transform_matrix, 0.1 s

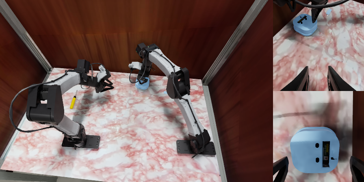R 423 -12 71, 2 16 -99, 98 -18 -1, 97. L 301 174 134, 23 -78 -58, -93 -36 12, 30. Camera -190 -4 849, 54 3 -84, 5 -100 0
right matrix: 0.181 0.983 0.022 0.423 0.971 -0.183 0.157 -0.012 0.158 -0.007 -0.987 0.071; gripper: 0.097
left matrix: 0.305 -0.925 0.227 0.301 -0.508 -0.359 -0.783 0.174 0.806 0.123 -0.579 0.134; gripper: 0.030

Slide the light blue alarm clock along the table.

right gripper: 0.098
left matrix: 0.180 -0.976 0.126 0.307 -0.455 -0.196 -0.869 0.140 0.872 0.099 -0.479 0.132
